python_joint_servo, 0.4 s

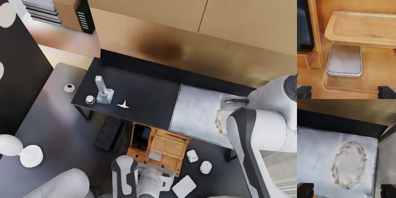R joints -1 -52 1 -152 0 114 45, 330 -313 433, 23 -1 -97, -2 -100 0, 78. L joints -141 44 53 -165 -10 195 -35, 182 -19 53, 58 -9 -81, -13 -99 1, 77. Camera 8 6 1133, 43 2 -90, 8 -100 1
right.servo_j([-0.020, -0.907, 0.011, -2.661, 0.003, 1.992, 0.791])
right.gripper.move(0.078)
left.servo_j([-2.466, 0.760, 0.927, -2.872, -0.182, 3.409, -0.612])
left.gripper.move(0.077)

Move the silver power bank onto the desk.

left.servo_j([-2.378, 0.810, 0.894, -2.831, -0.158, 3.435, -0.601])
left.gripper.move(0.078)
